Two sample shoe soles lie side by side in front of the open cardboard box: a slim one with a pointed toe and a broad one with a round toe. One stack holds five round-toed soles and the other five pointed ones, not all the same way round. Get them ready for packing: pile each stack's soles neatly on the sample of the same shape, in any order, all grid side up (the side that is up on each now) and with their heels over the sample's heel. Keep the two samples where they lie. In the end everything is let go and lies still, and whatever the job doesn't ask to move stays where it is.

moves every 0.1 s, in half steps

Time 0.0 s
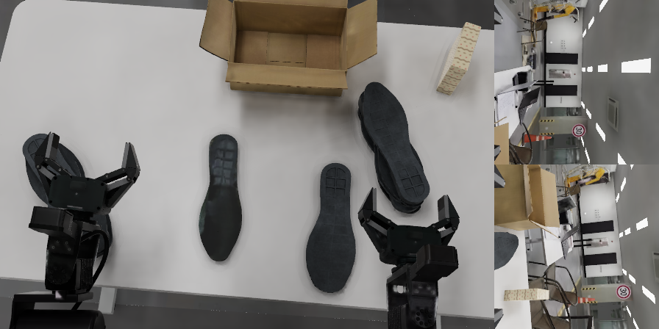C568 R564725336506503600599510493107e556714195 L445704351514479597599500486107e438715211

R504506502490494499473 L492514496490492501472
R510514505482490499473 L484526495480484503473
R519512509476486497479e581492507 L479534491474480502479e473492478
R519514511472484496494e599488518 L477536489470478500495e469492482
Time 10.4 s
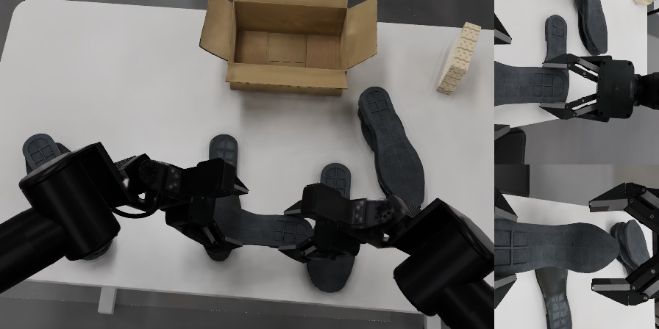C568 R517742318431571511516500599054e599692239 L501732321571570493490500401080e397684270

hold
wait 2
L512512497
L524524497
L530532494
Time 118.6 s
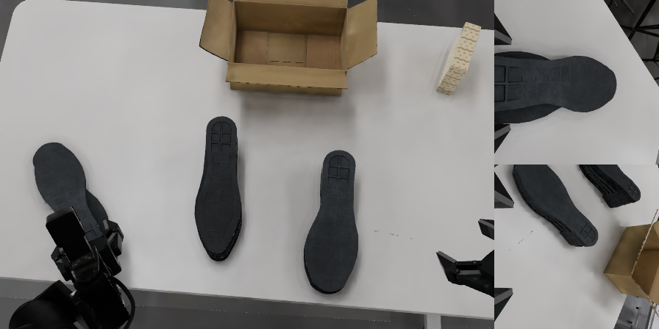C568 R582730312458570557581501558079e627651207 L429766324467570563588499547074e387691241

L500502498500500500460
L498500500500500502460
L500500500500500502472
L500500500500500500472
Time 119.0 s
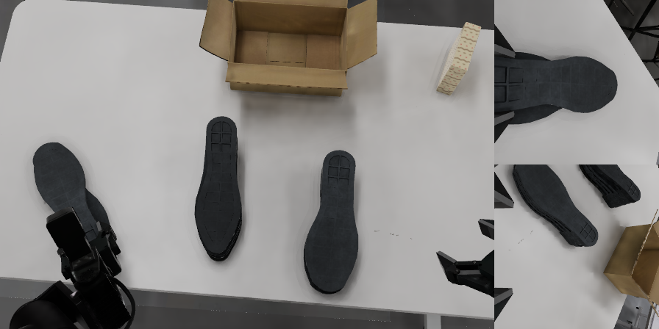C568 R582730312458570557581501558079e627651207 L428766324466570563588500547055e387691240

L500500500500500500472
L500476500
L500454500
L500428504
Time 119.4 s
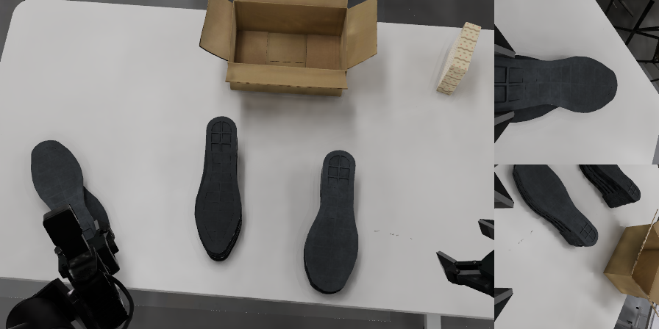C568 R582730312458570557581501558079e627651207 L428762324466570563588500547055e386689241

L502416504
L502420506
L502432506
L500462504
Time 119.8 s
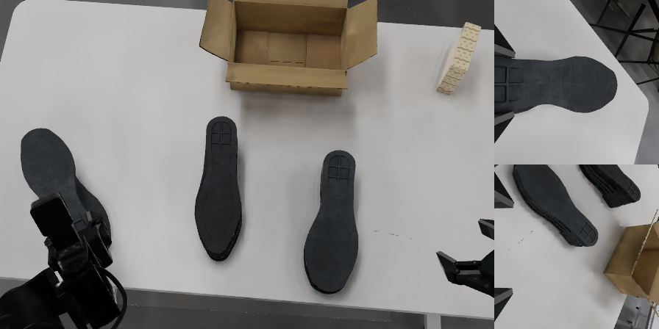C568 R582730312458570557581501558079e627651207 L428748324466570563588500547055e381683243

L500482504e498500492
Le502506492
hold
hold
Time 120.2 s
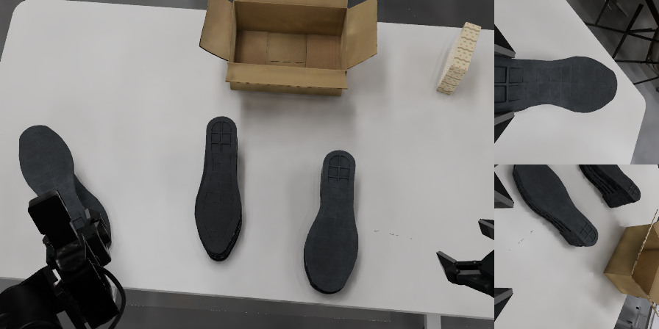C568 R582730312458570557581501558079e627651208 L428746324466570563588500547055e380682242

hold
R482498503500490500500 L518496501500512500490
R462496504500482500500 L532496500500524500490
R444492509502478500500 L544494499500534500490
R434490510502474500500 L548492497500538500490
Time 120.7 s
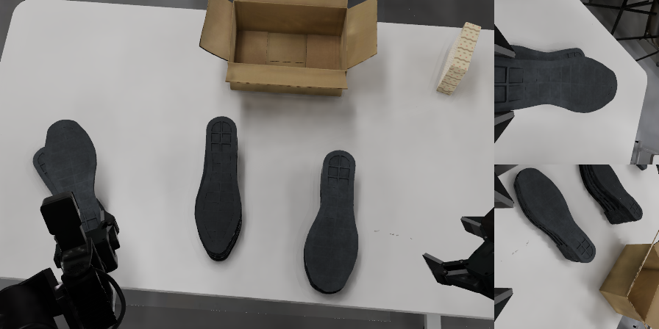C568 R574730312452571551573500569079e626657209 L436745324479570568595500530055e379680243

R430488510502472502500 L550492499500538502490
R433486512502474502500 L550492499500538502490
R432488510502474502500 L550492499500540500490
R430488510502472502500 L550490499500540500490
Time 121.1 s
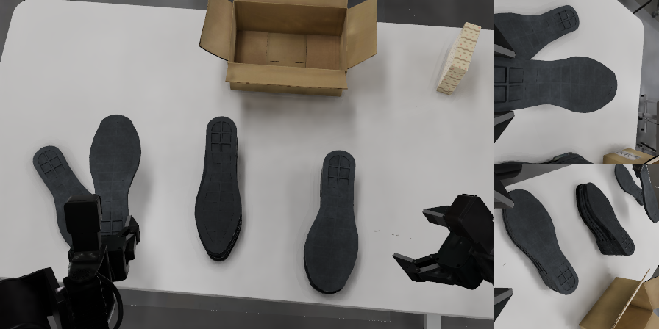C568 R561728313442571541558500582079e623666215 L447744324499570571600500501055e377675245

R430490510500472502500 L548492499500538502490
R433490512500472500500 L550490499502538502490
R435490512502474500500 L550490499502538500490
R434490510502474502500 L550492499500538500490
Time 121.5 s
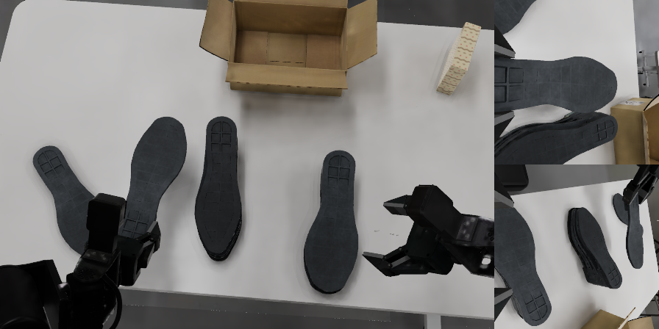C568 R548727314435571528540500591079e619673223 L458743323519570569596500473055e376673247

R434492508500472502500 L548492499500538502490
R432490510500472500500 L548490501500538502490
R433488512502472500500 L550490501500538500490
R432490510502472500500 L550490503502538500490
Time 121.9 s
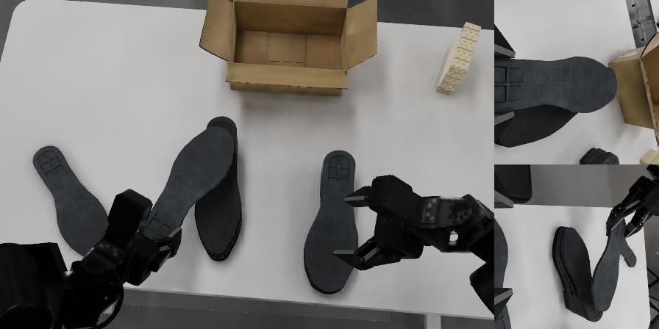C568 R535726315431571515521500598079e614678233 L468741322537570561585500447055e377672251

R440492510502476500500 L550492501502538500490
R448492507500480500500 L550492501500538500490
R472494506500488500500 L550492501500538502490
R490496505 L550490503502538502490e521520521
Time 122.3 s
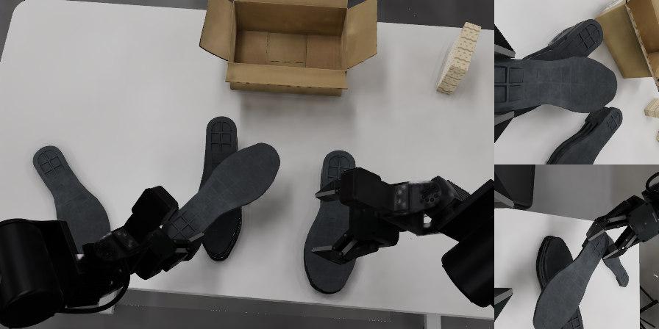C568 R527725316430571507510500600079e610679240 L479740321553571547566501425055e380674255

L552490501502538500490e523522523
L550488503502536498490
L550490503500536500490
L550492499500538500490
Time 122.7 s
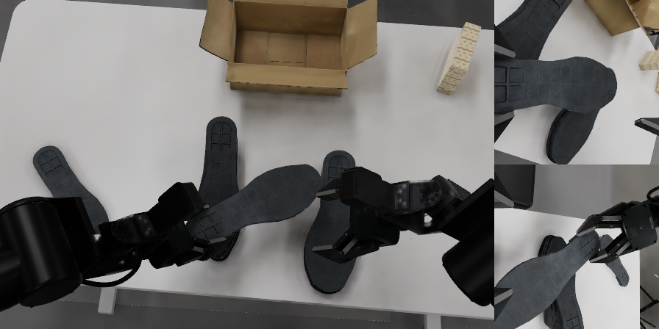C568 R527725317430571507510500600079e610679240 L489738321564570531543501410055e385678261

L552490501502538500490
L550492501502538500490
L552492499500538500490
L548492501500536500490
